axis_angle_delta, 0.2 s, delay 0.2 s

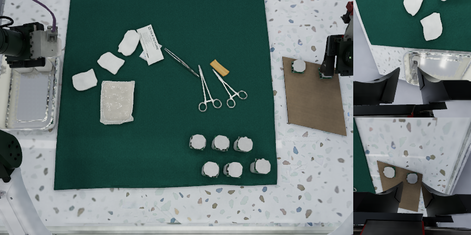R 497 -410 51, 48 3 -88, 6 -100 -1, 54. L 527 392 99, 27 -36 -89, -96 -1 -28, 49. Camera 160 8 843, 24 2 -97, 0 -100 -2

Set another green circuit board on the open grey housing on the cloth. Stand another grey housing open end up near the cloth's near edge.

right position: 0.0 0.0 -0.1; rotation: 0.33 0.89 0.32 0.1; gripper: 5.4
left position: -0.4 1.7 -2.5; rotation: 0.00 0.98 -0.20 3.5; gripper: 4.9
